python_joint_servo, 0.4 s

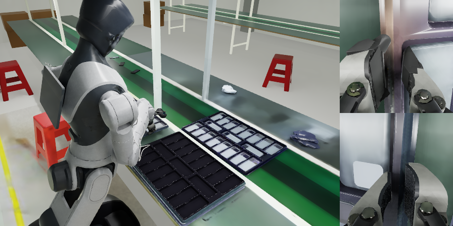R joints -76 -100 48 -96 -87 41 79, 342 98 60, 31 29 -90, 6 -96 -29, 12. L joints 121 -31 -123 -68 17 -42 -56, 224 645 66, 35 -20 -92, -2 -98 20, 10. Camera -329 -1028 957, 51 70 -50, 81 -59 0
right.servo_j([-1.320, -1.740, 0.841, -1.673, -1.518, 0.720, 1.379])
right.gripper.move(0.012)
left.servo_j([2.113, -0.545, -2.144, -1.189, 0.288, -0.729, -0.974])
left.gripper.move(0.010)

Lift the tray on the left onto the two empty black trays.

right.servo_j([-1.312, -1.738, 0.836, -1.690, -1.526, 0.723, 1.397])
right.gripper.move(0.000)
left.servo_j([2.161, -0.522, -2.159, -1.202, 0.262, -0.718, -0.955])
left.gripper.move(0.000)
